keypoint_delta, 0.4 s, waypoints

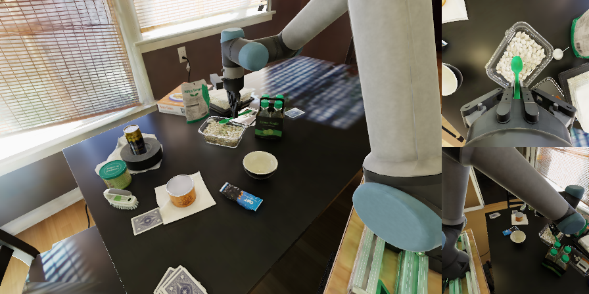R 27 431 772, 0 100 0, -27 0 96, 11. Camera 555, -4 62 79, 100 7 0

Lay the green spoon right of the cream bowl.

R521431482481499514494498494
